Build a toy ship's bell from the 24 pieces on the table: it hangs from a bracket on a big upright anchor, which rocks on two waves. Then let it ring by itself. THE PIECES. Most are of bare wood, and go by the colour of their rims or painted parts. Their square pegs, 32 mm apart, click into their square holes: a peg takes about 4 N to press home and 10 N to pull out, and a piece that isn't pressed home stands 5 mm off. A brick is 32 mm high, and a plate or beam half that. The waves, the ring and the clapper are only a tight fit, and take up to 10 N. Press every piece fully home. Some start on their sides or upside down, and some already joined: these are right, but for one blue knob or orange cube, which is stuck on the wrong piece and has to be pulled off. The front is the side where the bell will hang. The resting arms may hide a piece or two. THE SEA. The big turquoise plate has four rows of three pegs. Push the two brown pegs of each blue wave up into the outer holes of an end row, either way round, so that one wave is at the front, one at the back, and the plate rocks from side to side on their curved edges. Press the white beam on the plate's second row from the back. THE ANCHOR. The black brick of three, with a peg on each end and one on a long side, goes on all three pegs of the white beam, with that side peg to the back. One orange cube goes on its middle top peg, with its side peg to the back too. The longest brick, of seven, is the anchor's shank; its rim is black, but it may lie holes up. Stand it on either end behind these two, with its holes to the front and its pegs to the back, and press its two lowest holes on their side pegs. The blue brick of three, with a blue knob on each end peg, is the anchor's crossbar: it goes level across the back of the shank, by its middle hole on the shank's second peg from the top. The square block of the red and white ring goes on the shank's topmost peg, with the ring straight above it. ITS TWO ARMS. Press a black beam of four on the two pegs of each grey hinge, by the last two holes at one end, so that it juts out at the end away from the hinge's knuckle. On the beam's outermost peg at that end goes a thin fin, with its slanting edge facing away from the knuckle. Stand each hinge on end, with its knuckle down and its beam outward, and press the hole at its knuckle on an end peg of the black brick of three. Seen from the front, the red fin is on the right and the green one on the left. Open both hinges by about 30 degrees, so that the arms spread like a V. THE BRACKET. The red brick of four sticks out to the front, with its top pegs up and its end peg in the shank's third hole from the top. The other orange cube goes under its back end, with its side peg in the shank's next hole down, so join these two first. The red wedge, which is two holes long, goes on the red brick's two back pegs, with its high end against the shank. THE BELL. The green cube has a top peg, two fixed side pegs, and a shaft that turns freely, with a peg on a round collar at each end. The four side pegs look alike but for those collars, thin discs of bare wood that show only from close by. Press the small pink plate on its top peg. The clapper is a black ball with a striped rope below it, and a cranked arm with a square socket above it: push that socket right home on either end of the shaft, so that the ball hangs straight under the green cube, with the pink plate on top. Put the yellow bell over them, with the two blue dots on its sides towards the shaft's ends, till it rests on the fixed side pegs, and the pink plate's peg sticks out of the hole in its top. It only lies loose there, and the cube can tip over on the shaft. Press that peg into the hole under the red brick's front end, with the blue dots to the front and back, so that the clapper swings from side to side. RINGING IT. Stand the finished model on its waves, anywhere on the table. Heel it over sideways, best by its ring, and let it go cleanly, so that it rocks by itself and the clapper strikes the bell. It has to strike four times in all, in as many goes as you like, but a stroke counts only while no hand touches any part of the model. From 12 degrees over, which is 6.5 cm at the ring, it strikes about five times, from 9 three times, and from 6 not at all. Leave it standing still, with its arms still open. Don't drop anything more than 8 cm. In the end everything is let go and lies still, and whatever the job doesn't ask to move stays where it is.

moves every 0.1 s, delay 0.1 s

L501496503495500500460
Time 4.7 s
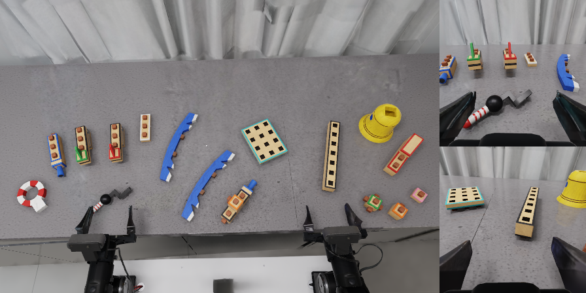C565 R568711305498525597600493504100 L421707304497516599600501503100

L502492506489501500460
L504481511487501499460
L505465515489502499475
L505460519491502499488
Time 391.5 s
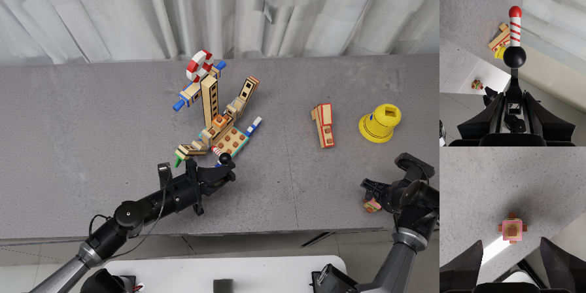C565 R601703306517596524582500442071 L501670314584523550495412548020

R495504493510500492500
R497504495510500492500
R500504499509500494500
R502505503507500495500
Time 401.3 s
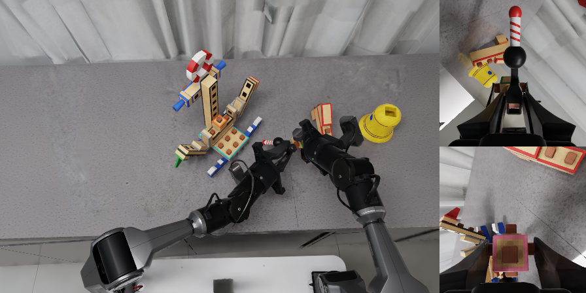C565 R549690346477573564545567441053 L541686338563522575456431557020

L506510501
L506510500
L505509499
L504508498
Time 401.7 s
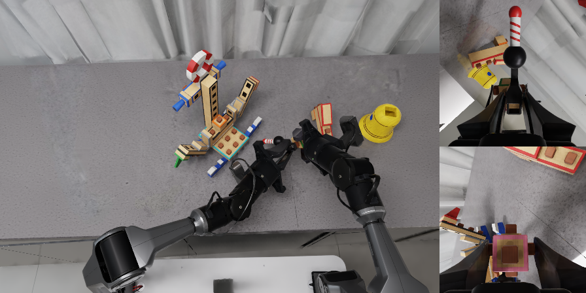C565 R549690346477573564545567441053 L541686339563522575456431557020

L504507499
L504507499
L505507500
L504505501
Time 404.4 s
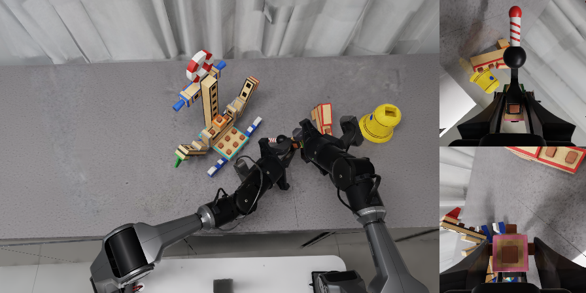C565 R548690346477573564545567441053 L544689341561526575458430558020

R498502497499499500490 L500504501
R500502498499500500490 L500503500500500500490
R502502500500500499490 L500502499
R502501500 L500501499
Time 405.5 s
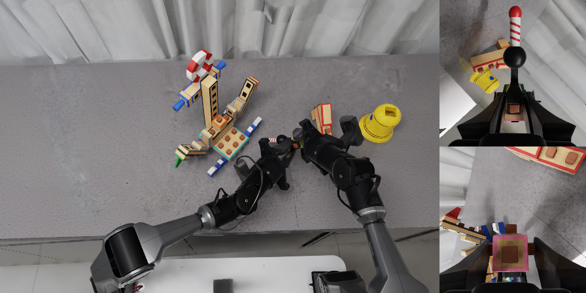C565 R548690346477573564545567441053 L544689341561526575458430558020

L500501500501500500511
L499501500500500500508
L499502500
L499502500
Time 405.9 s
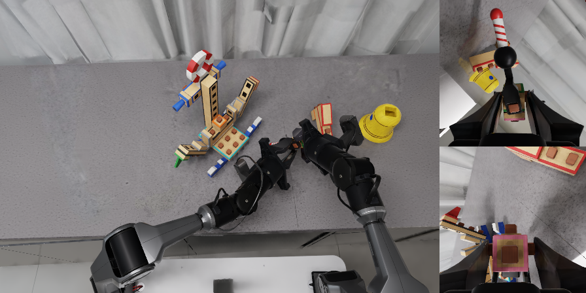C565 R549690346477573564546567441053 L544688341561525575458430558030

L500502499
L491498489
L483494480
L479489475501500501500
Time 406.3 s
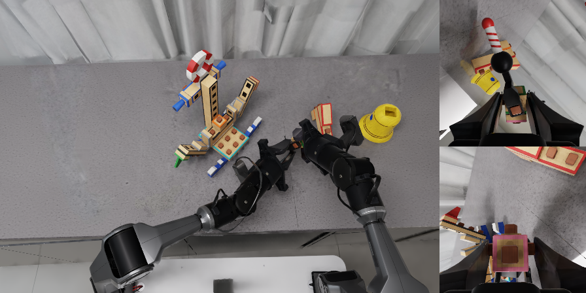C565 R549690346477573564546567441053 L543690340561527575459430558030

L480483474
L483483478506503505500
L485485483509504510500
L486488488512504515500
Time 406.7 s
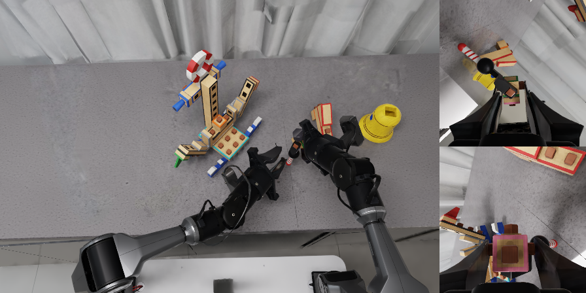C565 R549690346477573564546566441053 L536685333560525576461426555030

L486490490514504517500
R494497498503496498490 L487493491515505519500
R489494495506491496490 L487494491515505519500
R484492493508488494490 L488496491515506520500
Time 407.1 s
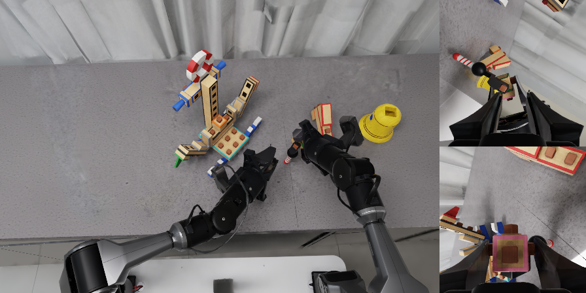C565 R548691345477573564548566442053 L530680331559524577478413544030

R482488493510486494490 L488497491515506520500
R482487493511486494490 L489498491515506520500
R482487493511485494490 L490499491515506520500
R482487494511485494490 L490500490516506520500
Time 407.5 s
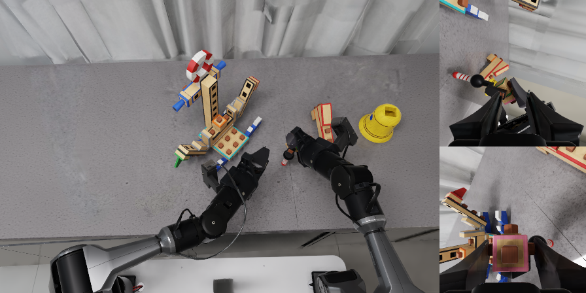C565 R543689342471569566560567456053 L524677329557523578499404530030

R481488494511486494490 L490501490516506521500
R481488494511486495490 L490502491516506521500
R482488493511486495490 L491501491517507521500
R482488493511486495490 L491502492517507521500
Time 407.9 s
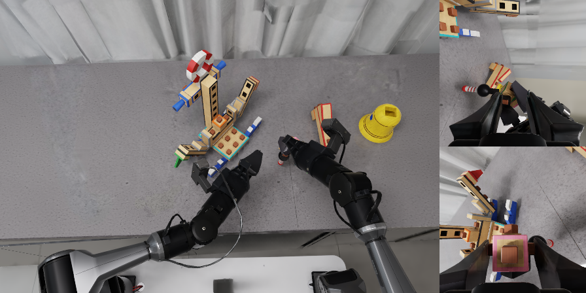C565 R538686339464565567570566474053 L519675327556522580519403514030

R482488493511486494490 L492502492517507522500
R481488494511486494490 L492503492517506522500
R481488494511486495490 L492504492517506522500
R481488493510486495490 L492505492517507522500
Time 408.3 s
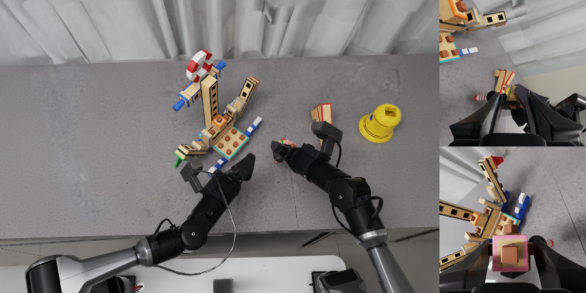C565 R533684336458560567578562493053 L514674325556521580539408497030

R481488493510486495490 L493505492518507523500
R481488493510487495490 L493506492518507523500
R481488492510486495490 L493507492518506523500
R481488492510486496490 L493508493518506523500
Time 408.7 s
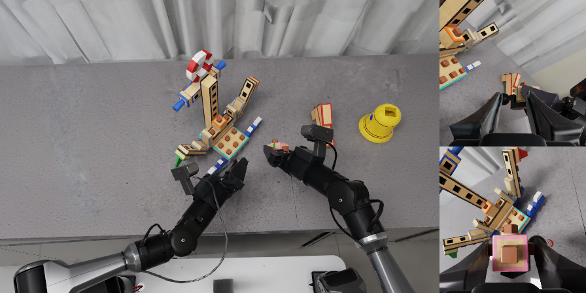C565 R528681333451557566582556512053 L509673323556519581556420480030

R481488492509486496490 L493508493518506523500
R480489491509486496490 L492509493517506523500
R479489490508485496490 L492509494517506523500
R478488489508485496490 L493510494518506523500
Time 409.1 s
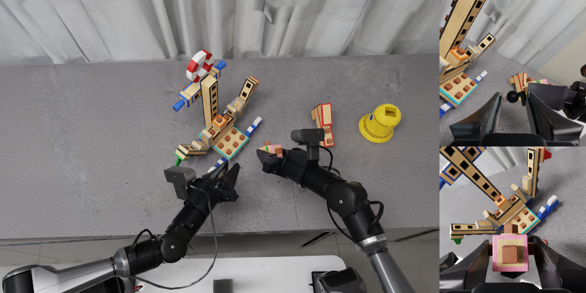C565 R524679331445553564582548531053 L503673320556517581570438464030

R478487489508485496490 L493511494518506524500
R478486489508485496490 L492513495518505524500
R478487489508484496490 L492513496518505524500
R478487489508484496490 L492513496517505523500
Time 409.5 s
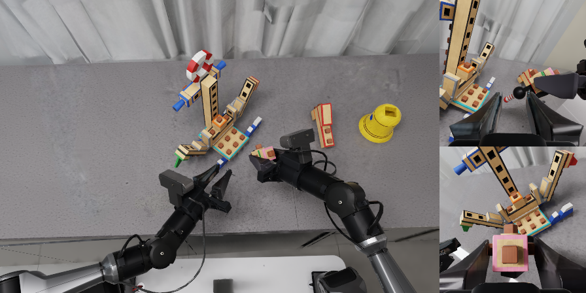C565 R519676328439551560579538548053 L499674318558515580578461451030

R477488489508484496490 L492513496517505523500
R477489489507484496490 L492515496517505524500
R476491489506484496490 L492516496517505524500
R476491489506484497490 L492518496517505524500
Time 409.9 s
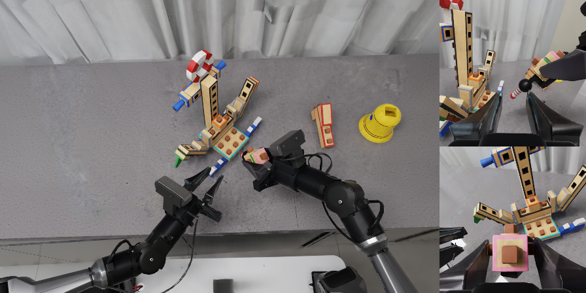C565 R514673325433549556572525565054 L494675316559513580581488442030

R476491489506485497490 L492518497517505524500
R476490489505485497490 L493519497517505524500
R476490488505484497490 L493519497517504524500
R477491488505484496490 L493521498516504523500
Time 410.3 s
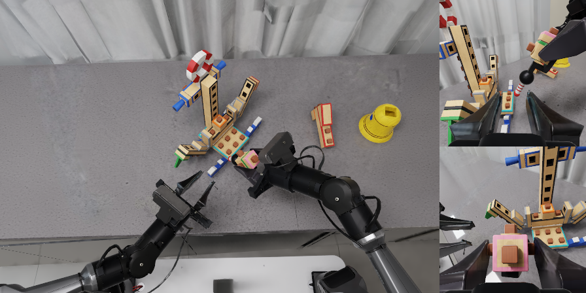C565 R509670322428549550562514577054 L489678314561511579577516438030

R479492489505486497490 L494520499514503521500
R482493490503488498490 L497519500510502517500
R485495492501491499490 L503517504507502512500
R487496492500492499490 L506515508505501510500
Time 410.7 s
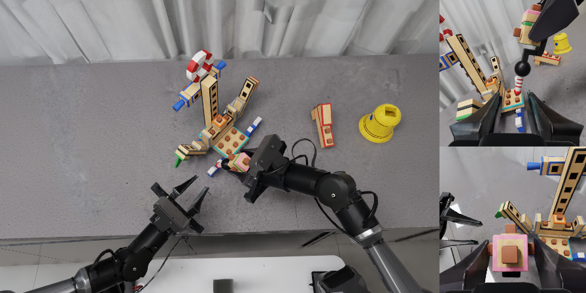C565 R504668320425549544552504585053 L485681312562510578570538439030

R487496493500492500490 L509515510503500508500
R487496493500492500490 L510517512502500508500
R487496493501492500490 L510518513501500507500
R488496493499494501490 L509515511501499505500
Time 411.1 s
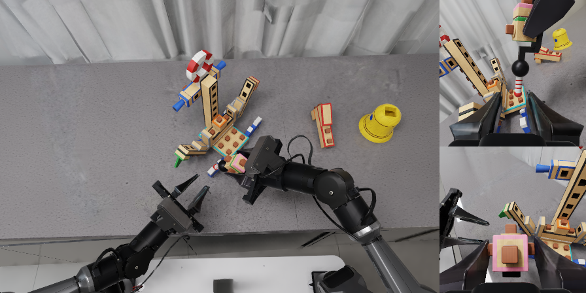C565 R502667319424550541546499589053 L486682313563510577566545440030

R490496494498496502490 L508514508500499504500
R492497495497497502490 L505512508499498503500
R493498495497497502490 L504510508499498503500
R493498495497498502490 L504510508499498503500
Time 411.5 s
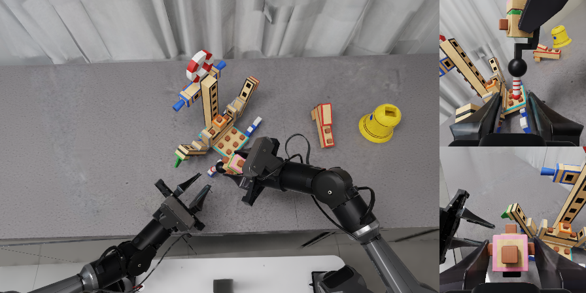C565 R502667318423550539544496590053 L487683314563511577565547440030

R493498496497498503490 L504510507499498503500
R494498496497498503490 L503506506
R496498498497499502490 L501501505
R498498498 L500498503
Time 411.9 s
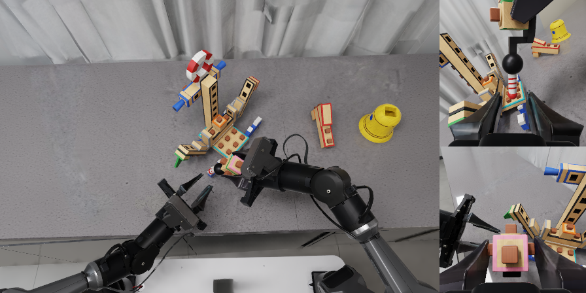C565 R500667317422550537542498591054 L488686315563514577564548439030

R499498499 L500497502
L500498501
hold
hold
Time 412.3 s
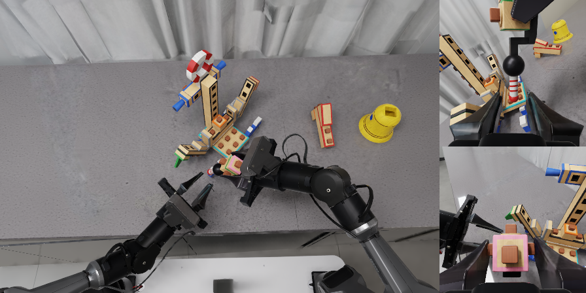C565 R500667317422550537542499591054 L488686316562513577564548441030

hold
hold
L504500505501501498500
L508501509502501498500
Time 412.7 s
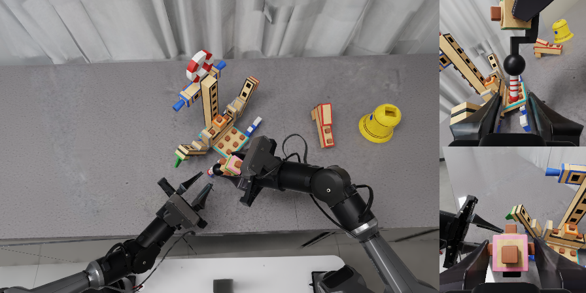C565 R500666317422550536542500591054 L488686316562513578565548441030

L508500508501502498500
L509498507
L508497507
L509498506
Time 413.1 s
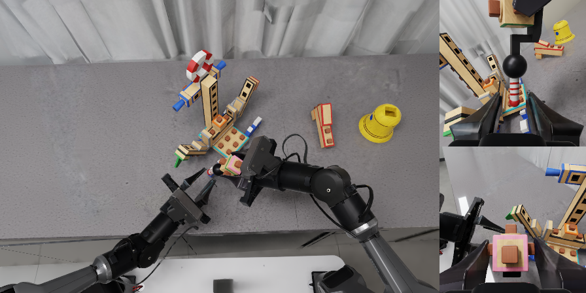C565 R500666317422550536542500591054 L490687319562512577565548440030

L507499505
L506498505
L505497505
L505496505
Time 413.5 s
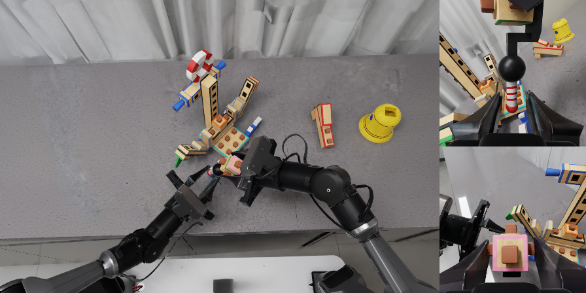C565 R500666317422550536542500591054 L492688321563513577564548440030

L503495504
L502494503502500498500
L501494501502500497500
L500494500502500497500
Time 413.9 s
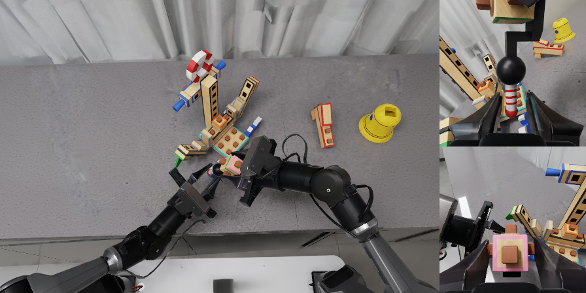C565 R500666317422550536542500591054 L493688323563513577564548440030

L500494499
L499495499
L499495499501500499471
L499496499501500499470
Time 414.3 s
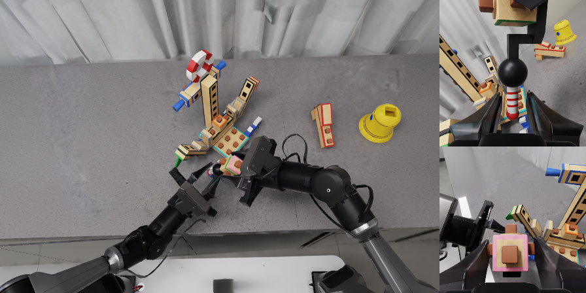C565 R500666317422550536542500591054 L494688323563512577565548440023

L499497499500500499485
L499497499500500499487
L499497500500500499487
L499498500500500500487
L499498499
hold
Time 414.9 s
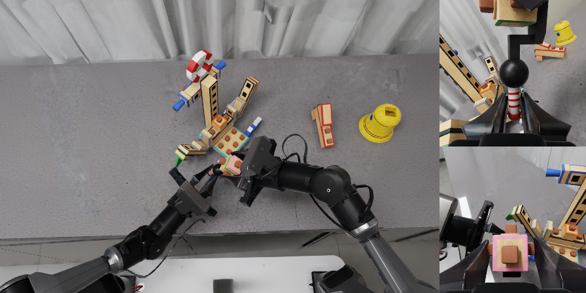C565 R500666317421550536542500591054 L493687323563511577565547440014

hold
hold
hold
hold
hold
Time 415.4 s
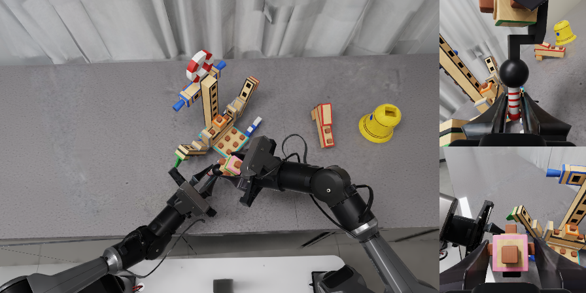C565 R500666317421550536542500591054 L493687323563512577564548440014

hold
L500499501500500499514
L500500501500500499511
L500500500500500499508
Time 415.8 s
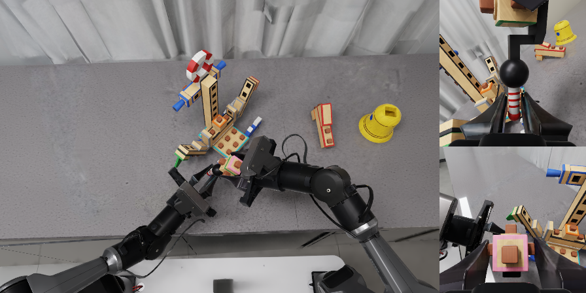C565 R500666317421550536542500591054 L493687323563511577565548440020

hold
hold
hold
L502500500
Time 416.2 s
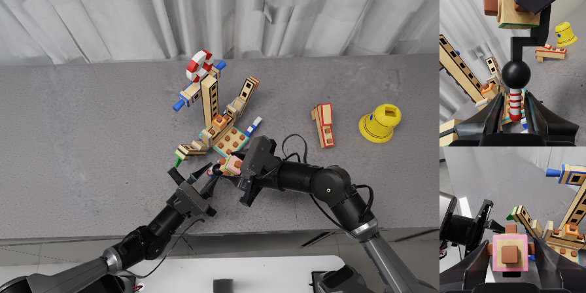C565 R500666317421550536542500591054 L493686323563511577565547441024

L502499499
L502499499
hold
L501501499499500501476
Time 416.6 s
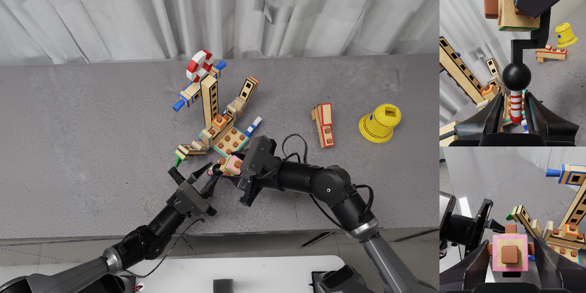C565 R500666317421550536542500591054 L493686323563510577565548441024

L501502499499500501476
L501502499499500501489
L501502499499500500489
L501501499499500500489
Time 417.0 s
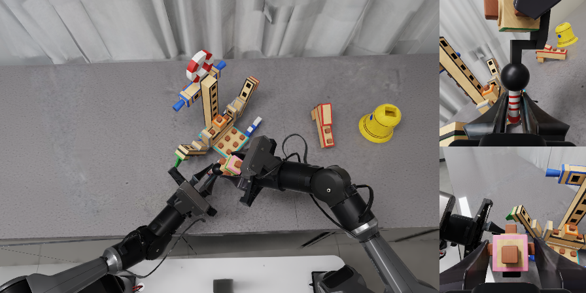C565 R500666317421550536542500591054 L493686323562510577565548441013

hold
hold
hold
hold
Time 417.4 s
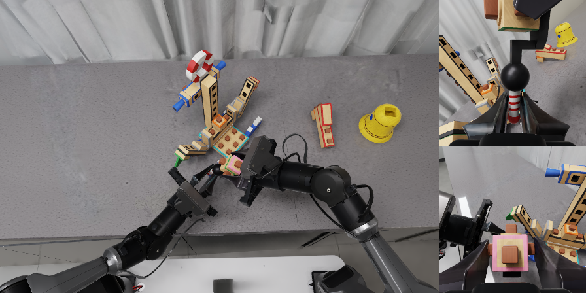C565 R500666317422550536542500591054 L493686323562511577566547441013

R500500500500500500519
R500500500500500500519
R500500500500500500516
hold
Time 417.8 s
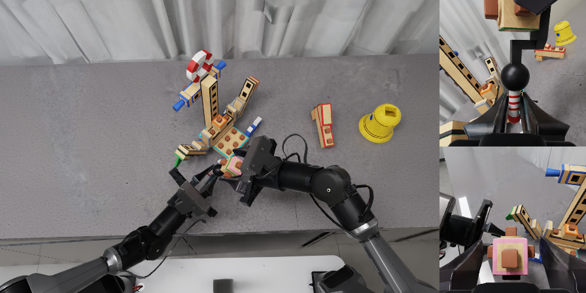C565 R500666317422550536542500591070 L494687323563512577564548440013

L499498501
L499498501
L499498501
R510494495 L499498501
R521487489 L499498501
